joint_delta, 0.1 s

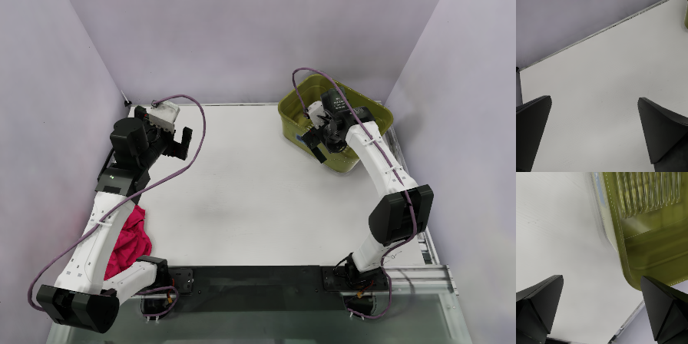R joints 15 96 93 -61 6 -24, 369 -247 200, 46 1 -89, 53 -80 26, 84. L joints -12 61 65 -20 5 17, 349 231 329, 93 -26 -27, -33 -91 -26, 95. Camera -160 -10 949, 51 0 -86, -2 -100 -1

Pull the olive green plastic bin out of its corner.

R484625663449444363497
